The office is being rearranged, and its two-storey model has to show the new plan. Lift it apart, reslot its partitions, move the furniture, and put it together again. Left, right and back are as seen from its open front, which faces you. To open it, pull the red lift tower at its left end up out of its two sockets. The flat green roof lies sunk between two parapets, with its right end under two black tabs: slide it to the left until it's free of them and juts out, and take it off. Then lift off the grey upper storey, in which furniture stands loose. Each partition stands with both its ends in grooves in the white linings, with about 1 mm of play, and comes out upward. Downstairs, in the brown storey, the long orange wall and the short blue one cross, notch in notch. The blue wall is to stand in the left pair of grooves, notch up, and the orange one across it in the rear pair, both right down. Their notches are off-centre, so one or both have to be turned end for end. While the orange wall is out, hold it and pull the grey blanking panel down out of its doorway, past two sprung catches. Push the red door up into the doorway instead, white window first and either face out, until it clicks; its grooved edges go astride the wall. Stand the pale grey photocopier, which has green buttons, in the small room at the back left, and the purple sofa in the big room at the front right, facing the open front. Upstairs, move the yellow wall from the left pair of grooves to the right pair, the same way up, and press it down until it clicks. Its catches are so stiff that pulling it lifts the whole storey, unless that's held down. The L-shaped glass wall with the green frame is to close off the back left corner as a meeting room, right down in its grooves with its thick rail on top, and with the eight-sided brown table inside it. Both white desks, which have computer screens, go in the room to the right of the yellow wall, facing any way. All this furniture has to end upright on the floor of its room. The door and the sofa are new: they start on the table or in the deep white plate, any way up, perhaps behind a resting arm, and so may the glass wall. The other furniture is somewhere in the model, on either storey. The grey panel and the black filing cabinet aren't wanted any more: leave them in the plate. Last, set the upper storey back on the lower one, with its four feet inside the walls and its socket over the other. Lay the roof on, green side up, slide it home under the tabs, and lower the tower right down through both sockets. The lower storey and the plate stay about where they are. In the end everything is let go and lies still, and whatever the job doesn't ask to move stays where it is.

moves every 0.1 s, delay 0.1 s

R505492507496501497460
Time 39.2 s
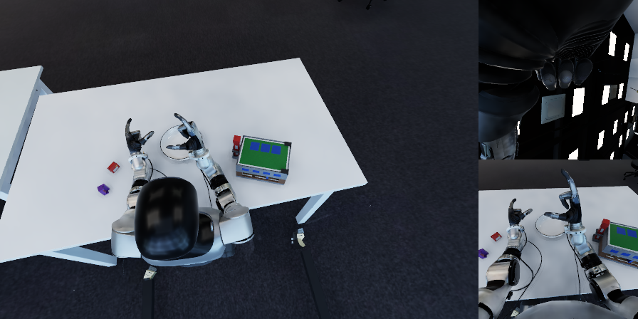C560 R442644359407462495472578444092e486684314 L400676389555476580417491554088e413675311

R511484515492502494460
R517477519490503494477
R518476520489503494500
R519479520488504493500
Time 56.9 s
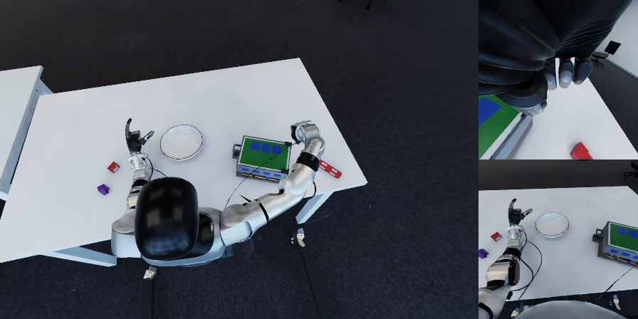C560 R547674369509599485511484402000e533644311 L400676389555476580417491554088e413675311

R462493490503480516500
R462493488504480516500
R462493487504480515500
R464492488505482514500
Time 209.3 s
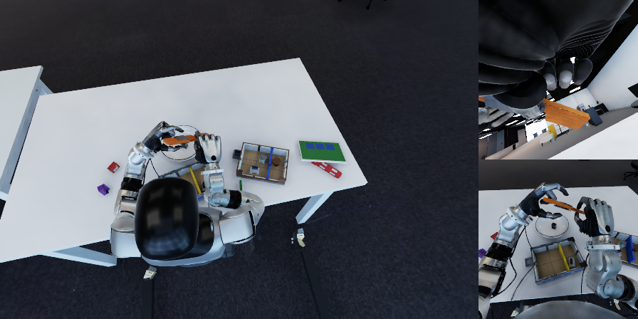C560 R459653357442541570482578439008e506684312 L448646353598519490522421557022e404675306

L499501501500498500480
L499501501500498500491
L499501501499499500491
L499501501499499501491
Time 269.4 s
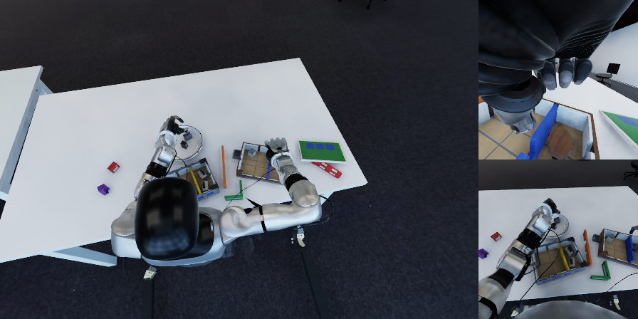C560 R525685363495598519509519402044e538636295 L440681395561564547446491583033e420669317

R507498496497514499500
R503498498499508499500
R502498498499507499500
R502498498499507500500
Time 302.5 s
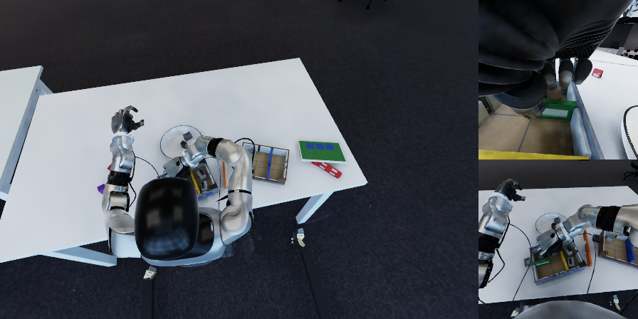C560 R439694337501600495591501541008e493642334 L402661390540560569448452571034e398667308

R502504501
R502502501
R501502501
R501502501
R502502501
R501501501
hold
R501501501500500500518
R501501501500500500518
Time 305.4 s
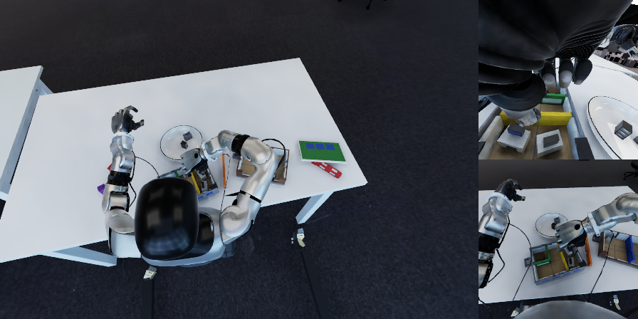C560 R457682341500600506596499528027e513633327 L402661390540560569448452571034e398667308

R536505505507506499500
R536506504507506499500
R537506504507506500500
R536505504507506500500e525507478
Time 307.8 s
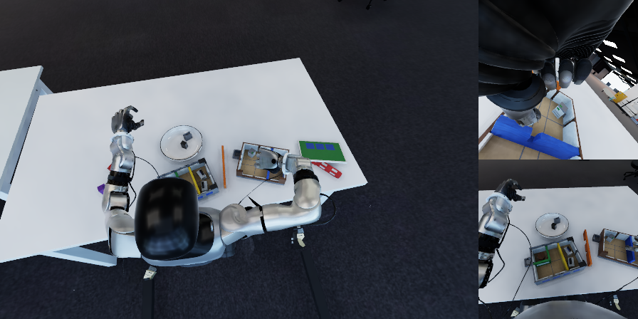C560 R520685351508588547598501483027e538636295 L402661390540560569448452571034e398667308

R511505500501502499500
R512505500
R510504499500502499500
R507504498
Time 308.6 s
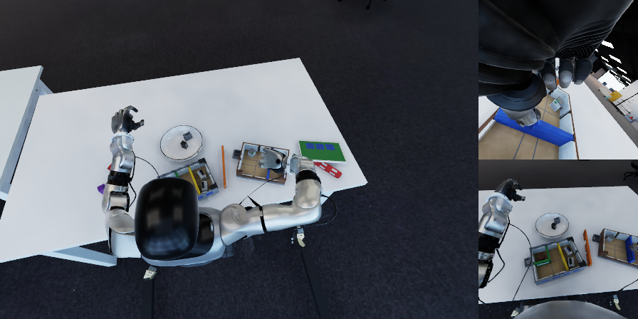C560 R524686352509587548598501480028e538636295 L402661390540560569448452571034e398667308

R502503498
R501502499
hold
hold
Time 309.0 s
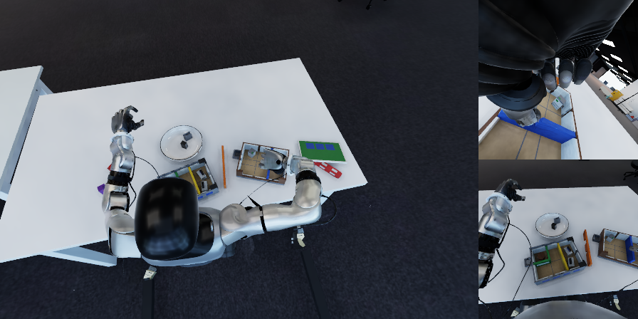C560 R524686352510587548598500480028e538636296 L402661390540560569448452571034e398667308

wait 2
R503505508
R505509515
R507510518
R508505513
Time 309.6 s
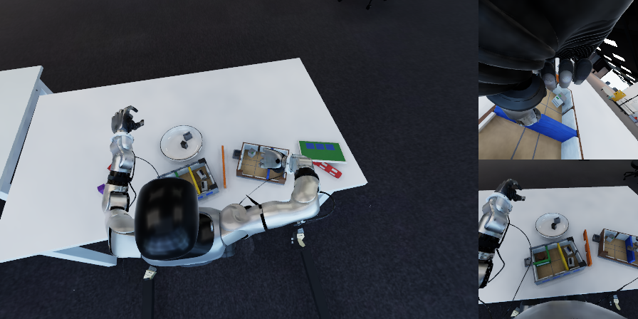C560 R525689354510588547598499482028e537637299 L402661390540560569448452571034e398667308

R506505509
R504507506
R502508506501502500500
R502504505
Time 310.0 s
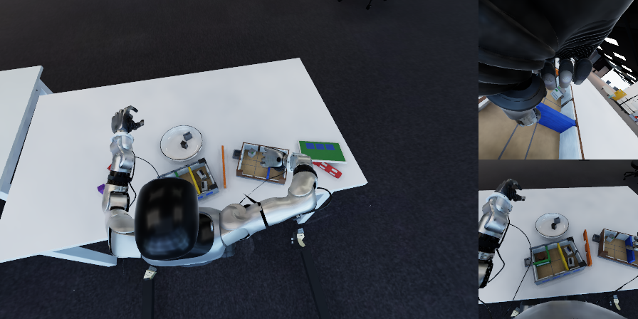C560 R526693357511588547598498481028e536639303 L402661390540560569448452571034e398667308

R501504504
R501505502
R501506502
R501505502
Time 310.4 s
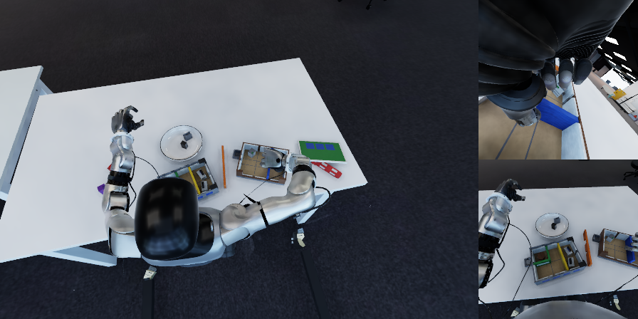C560 R526695358512588547598497481028e536640304 L402661390540560569448452571034e398667308

R501503502501501501471
R501500501501501501471
R501498501501501501493
R501498501
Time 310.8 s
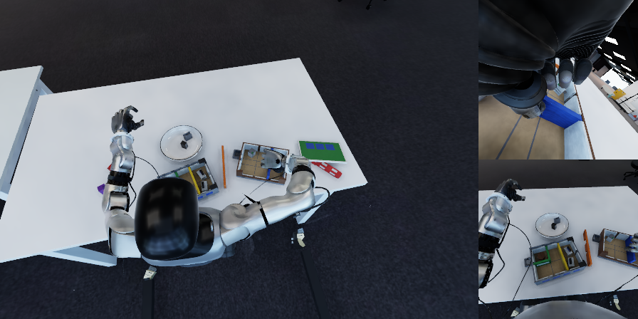C560 R526696358511587547598498480007e536641305 L402661390540560569448452571034e398667308

R501499501
R502498501
R501498501
R501498501
R501499501
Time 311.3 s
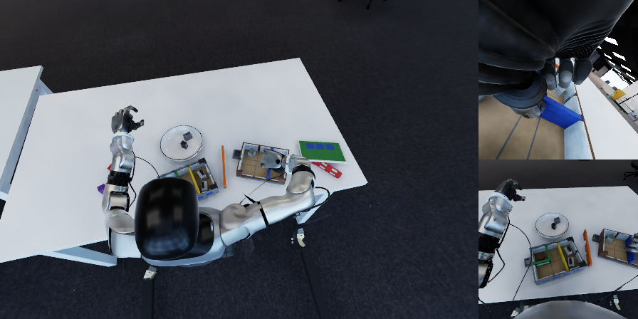C560 R526696358511587547598498480007e536641305 L402661390540560569448452571034e398667308

R501499501
R501499501
R501499501
hold
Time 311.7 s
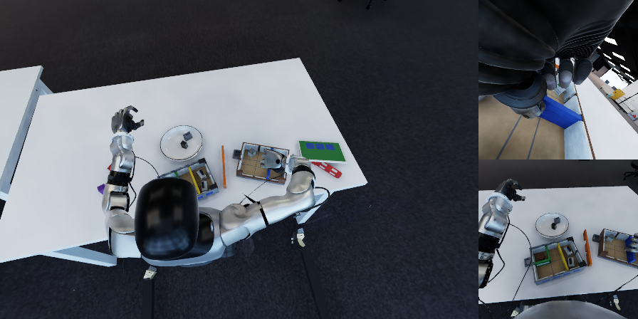C560 R526696358511588547598498480007e536640304 L402661390540560569448452571034e398667308

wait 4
R501489501
R501478501
R500470501
R499471500
R493471499500496500497
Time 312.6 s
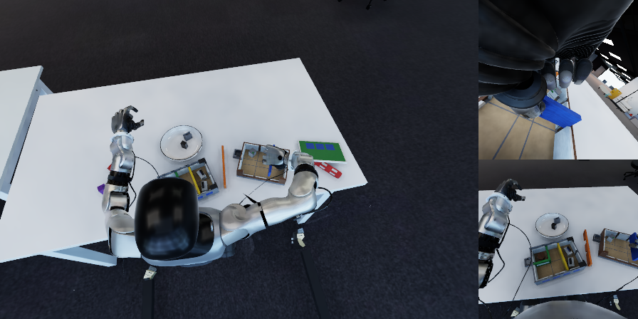C560 R527688358511587548598500478007e536638302 L402661390540560569448452571034e398667308

R488470497499494502497
R472474492498487506497
R461474491500482509497
R454475490501479511497
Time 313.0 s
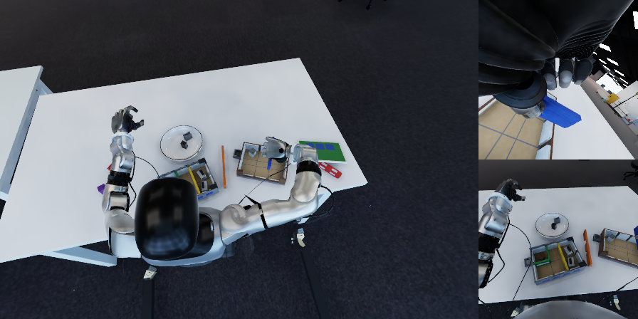C560 R522675358501586552599507486007e537635300 L402661390540560569448452571034e398667308

R452475490501478511497
R452476490501478511497
R452477490502478511497
R453478490502479512497
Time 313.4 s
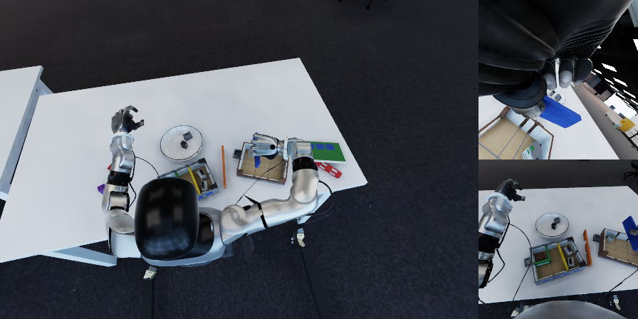C560 R508667356479582553598519509007e536634301 L402661390540560569448452571034e398667308

R454479490502480512497
R465485492501485509497
R465485492501485509497
R462484492502483510497
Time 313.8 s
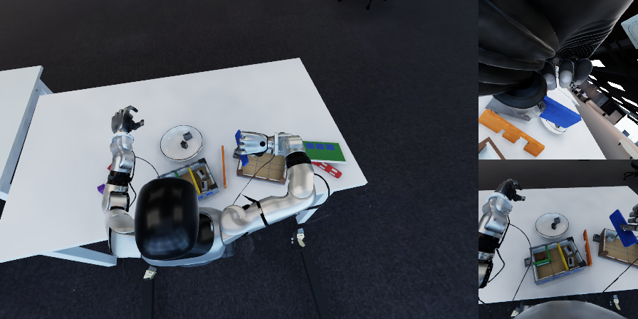C560 R497661354461578550592531524007e534633305 L402661390540560569448452571034e398667308

R467486493502485508497
R466486492503484509497
R463485491503483510497
R468488492502485508497
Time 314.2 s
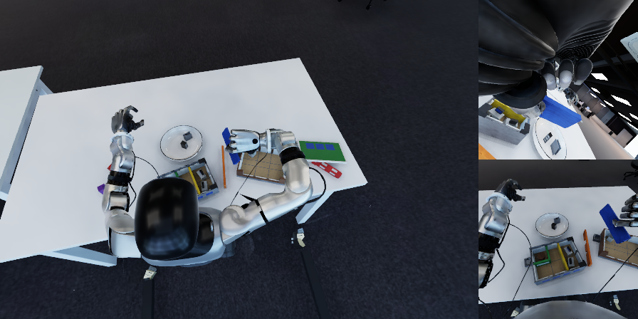C560 R488657353447572546584538538007e533633308 L402661390540560569448452571034e398667308

R468489492501485508497e492507516
R464488491502484510497e490508519
R469489492502486508497
R472487493504487508497
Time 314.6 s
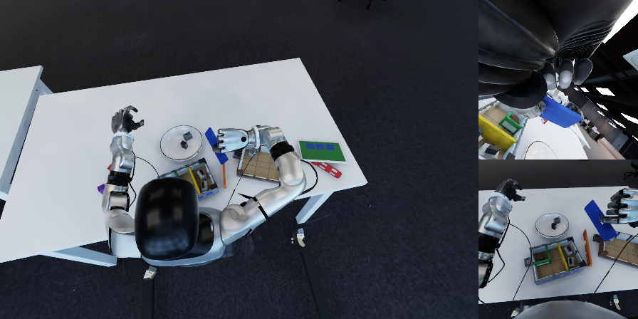C560 R477654352433565537573545552007e530635314 L402661390540560569448452571034e398667308

R473490493502487508497
R470491492502486508497
R481494494501491505497
R484495494501492505497
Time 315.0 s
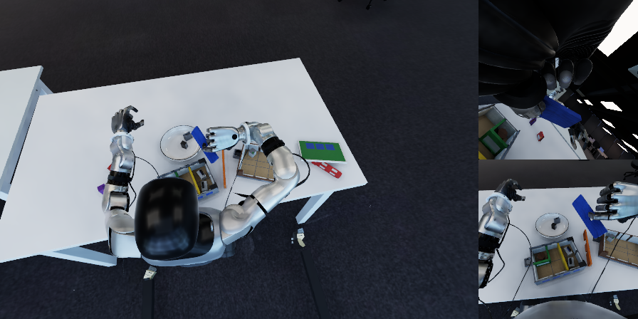C560 R468651351423557529561549562007e526636319 L402661390540560569448452571034e398667308

R485496494501492505497
R483496494501492504497
R486496495501493504497
R487497494500493503497e493509508
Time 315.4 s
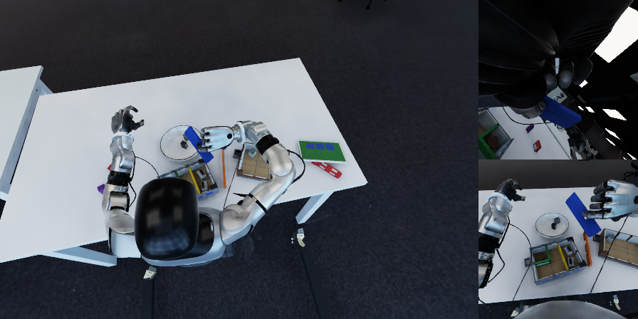C560 R464650350419553526555551566007e524637321 L402661390540560569448452571034e398667308

R488497494501493503497e494510507
R488497494502493502497
R489496495502494502497
R491499494501495501497
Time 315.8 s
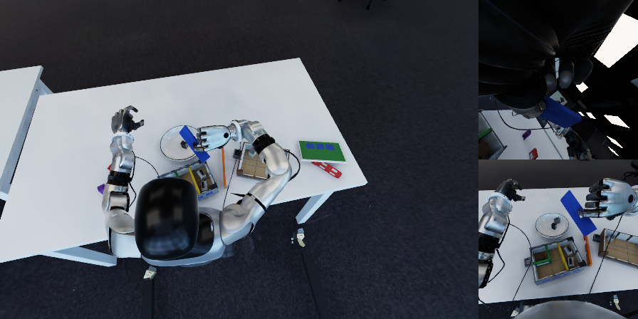C560 R461649350416550523550553569007e522639323 L402661390540560569448452571034e398667308

R494500495501496500497
R496500495501497500497
R496501495500497499497
R496500495500497499497
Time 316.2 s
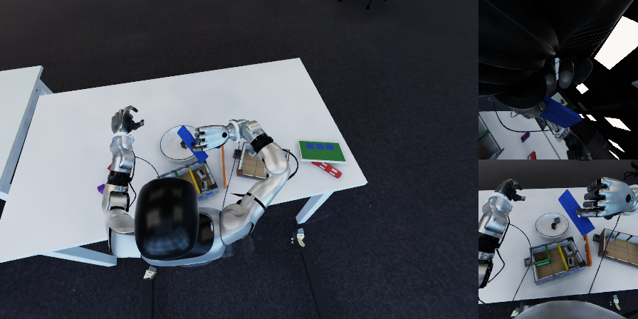C560 R460648350415549522548553570007e521639324 L402661390540560569448452571034e398667308

R496501495500497499497
R497501495
R498500497
R499500498
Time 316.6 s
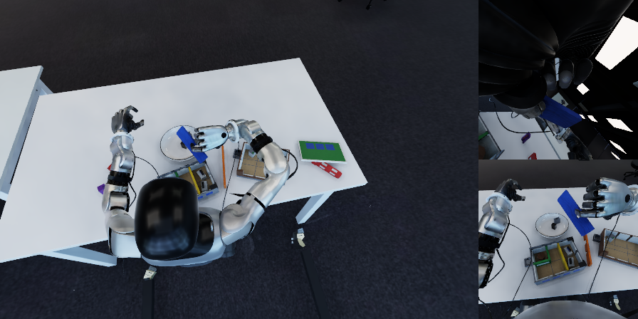C560 R460649349415549521547553570007e521640324 L402661390540560569448452571034e398667308

hold
hold
hold
L505499495496503494500
L511498490493506487500
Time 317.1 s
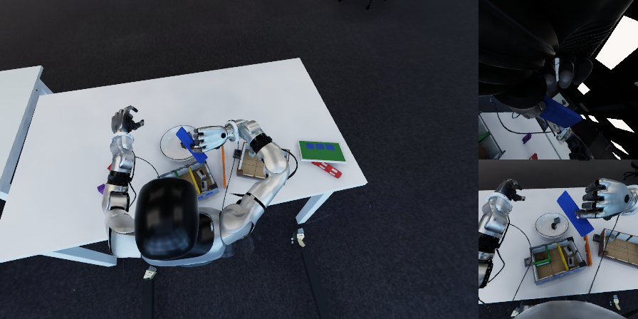C560 R459649349415549520547553571007e521639324 L403661390541560568448454572034e398667308

L515496486491509482500
L515496485490509481500
L515496485489509481500
L515497485489509481500
